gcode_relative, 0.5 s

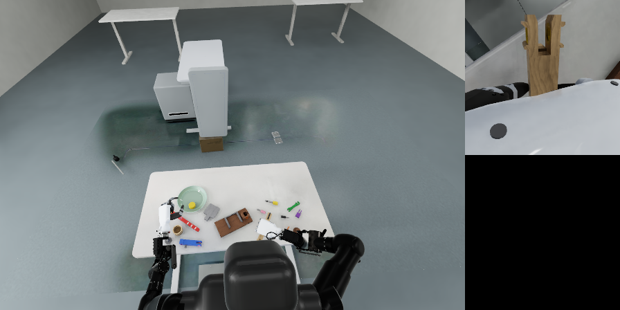R 351 -133 54, 2 24 -97, 49 84 22, 25, tips -26 116 186, -32 166 206, -38 125 157, -59 130 148, -79 136 140. L 486 319 237, 70 -70 -15, 63 52 58, 44, tips 9 108 197, 11 186 203, 23 127 151, 45 133 146, 66 138 140. Camera -45 34 1238, 65 -2 -76, -5 -100 -2

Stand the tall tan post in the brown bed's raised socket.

T1 G91 G1 X25.3 Y16.9 Z54.1 A4.9 B5.9 C-11.0 S0.0
T2 G91 G1 X0.0 Y0.0 Z0.0 A0.0 B0.0 C0.0 S42.1
